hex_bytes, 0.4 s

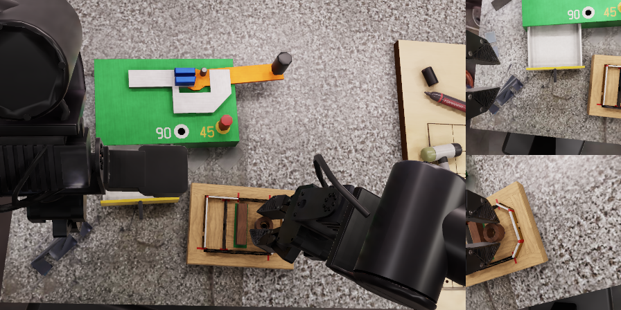R 194 822 101, -24 97 9, -39 0 -92, 26. L -72 739 113, 1 100 0, 4 0 -100, 30. Camera 866, 17 96 24, 98 -18 0

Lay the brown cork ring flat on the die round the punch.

81B7F781580280B806E1882C80C81F7E97F872BC4A
